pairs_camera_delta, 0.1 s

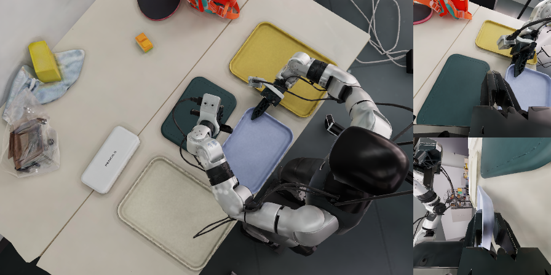R 144 -63 1212, -64 76 12, 12 -5 99, 15. L 41 -84 1145, 38 -56 74, 92 27 -28, 0. Camera 1217, 0 -24 -97

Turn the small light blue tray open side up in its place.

R: position x=-2 y=-1 z=-3 rotation rx=+0.3 ry=-0.5 rz=+0.0 grip=-15
